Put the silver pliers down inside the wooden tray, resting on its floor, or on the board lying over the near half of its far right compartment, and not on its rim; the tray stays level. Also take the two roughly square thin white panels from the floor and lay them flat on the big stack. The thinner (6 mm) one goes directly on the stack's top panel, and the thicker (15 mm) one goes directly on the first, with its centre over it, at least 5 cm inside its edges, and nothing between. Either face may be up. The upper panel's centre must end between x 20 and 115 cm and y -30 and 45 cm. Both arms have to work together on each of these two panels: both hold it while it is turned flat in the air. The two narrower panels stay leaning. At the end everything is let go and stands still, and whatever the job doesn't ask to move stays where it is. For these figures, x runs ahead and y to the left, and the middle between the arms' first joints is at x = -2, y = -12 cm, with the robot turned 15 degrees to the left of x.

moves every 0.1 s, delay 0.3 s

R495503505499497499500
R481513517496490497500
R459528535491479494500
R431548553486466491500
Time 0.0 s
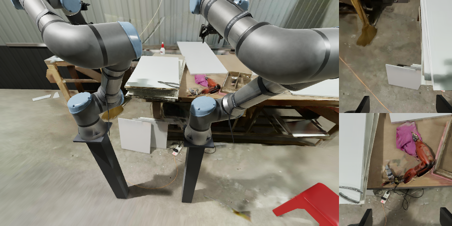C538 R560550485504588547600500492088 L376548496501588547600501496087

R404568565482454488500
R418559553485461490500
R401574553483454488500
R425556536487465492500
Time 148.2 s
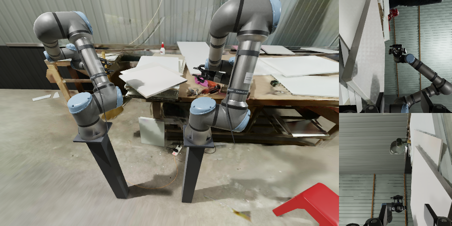C538 R545606519414497552497600501053 L389603530599503487502400495052

done
